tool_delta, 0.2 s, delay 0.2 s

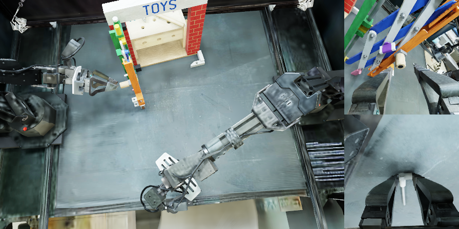R 25 805 67, 11 99 10, -67 0 74, 22. L -184 660 320, 97 24 3, 19 -71 -68, 34. Camera 818, -1 95 32, 100 1 0

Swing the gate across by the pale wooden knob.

R500500500500500500490 L499498515502502499501
